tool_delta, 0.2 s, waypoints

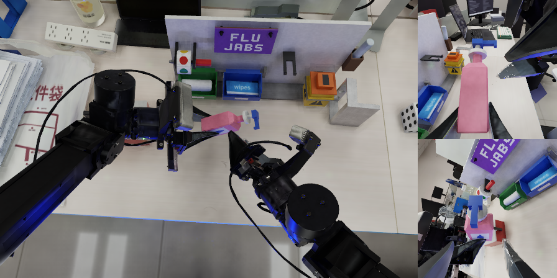R 59 541 174, -49 26 83, 51 86 3, 59. L 10 566 212, 96 26 6, 6 -1 -100, 26. Camera 759, 1 95 31, 100 -1 0

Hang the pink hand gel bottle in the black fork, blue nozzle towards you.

R504498534500501500499 L500500499500500500488
